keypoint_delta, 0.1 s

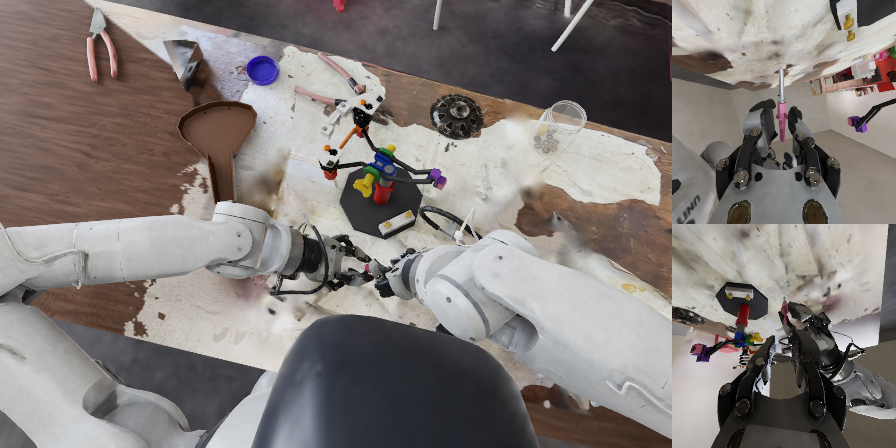R 83 631 139, -26 93 26, -80 -5 -60, 22. L 52 715 162, 80 59 -3, 19 -20 96, 16. Camera 868, 0 95 32, 100 0 0

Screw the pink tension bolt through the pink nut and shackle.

R492514506496501491510502502 L500500500497503485503497515
